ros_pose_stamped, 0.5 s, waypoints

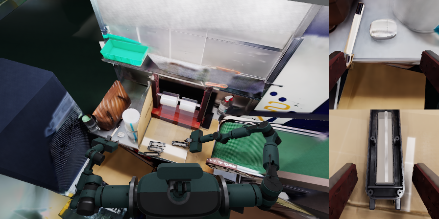R 406 -90 36, 12 63 -76, 98 -18 0, 47. L 419 434 98, 61 -21 -76, -34 -94 -1, 66. Camera -121 33 1369, 53 2 -85, -1 -100 -3
right_pose: {position: {x: 0.4060, y: -0.0902, z: 0.0360}, orientation: {x: -0.720, y: -0.603, z: -0.264, w: 0.219}}
right_gripper: {position: 0.0465}
left_pose: {position: {x: 0.4186, y: 0.4341, z: 0.0979}, orientation: {x: 0.925, y: -0.161, z: 0.338, w: 0.056}}
left_gripper: {position: 0.0658}

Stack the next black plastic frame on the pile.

right_pose: {position: {x: 0.4109, y: -0.0094, z: 0.0660}, orientation: {x: -0.720, y: -0.602, z: -0.267, w: 0.220}}
right_gripper: {position: 0.0409}
left_pose: {position: {x: 0.4186, y: 0.4340, z: 0.0979}, orientation: {x: 0.926, y: -0.162, z: 0.336, w: 0.055}}
left_gripper: {position: 0.0655}
